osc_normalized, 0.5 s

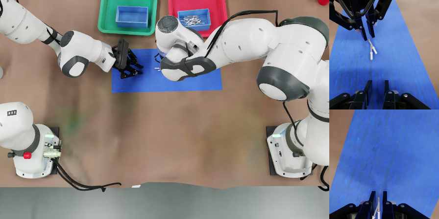R 330 -27 26, -2 -2 -100, -92 -38 2, 15. L 314 103 17, -7 -69 -72, -99 11 0, 24. Camera -158 -23 1257, 23 1 -97, 0 -100 -1

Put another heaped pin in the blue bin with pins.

[0.001, -0.002, -0.037, -0.002, 0.006, 0.000, 0.63, 0.000, 0.000, 0.000, 0.000, 0.000, 0.000, 0.44]
